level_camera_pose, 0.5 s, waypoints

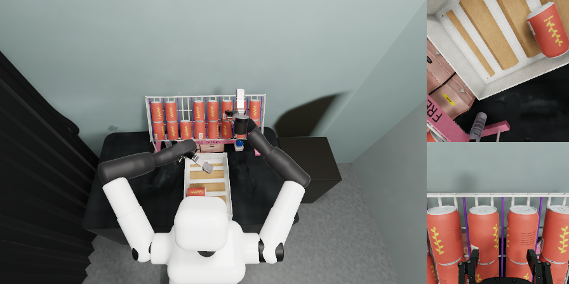R 121 911 786, -2 58 81, 100 1 1, 72. L -165 1077 592, -20 92 35, -53 20 -83, 72. Camera 1324, 0 84 54, 100 0 0
R530728446498558581600501501072 L459769398480592535447520417072

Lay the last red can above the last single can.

R538727445498559581600501501072 L465783385485597520467514407072
